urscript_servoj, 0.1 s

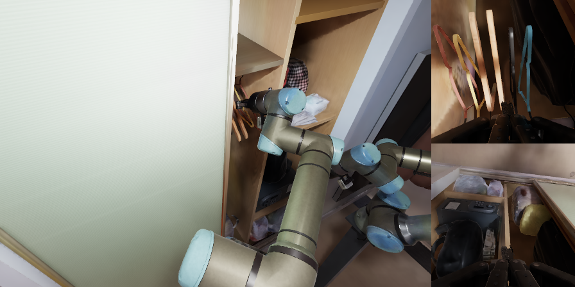R joints 120 -129 141 -128 -102 22, 239 -72 1230, 47 4 -88, -10 99 0, 0. L joints 37 -115 109 -130 -50 -26, 501 150 1531, 85 -4 -53, 10 99 9, 0. Camera -155 615 2063, 64 -34 -69, -47 -88 0
servoj([2.0974, -2.2459, 2.4563, -2.2424, -1.7787, 0.3864]) # right
rq_move(255) # right
servoj([0.6462, -2.0136, 1.9012, -2.2629, -0.8657, -0.4489]) # left
rq_move(254) # left

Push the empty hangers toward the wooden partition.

servoj([0.7210, -1.8615, 1.8846, -2.5328, -0.7372, -0.4138]) # left
rq_move(255) # left
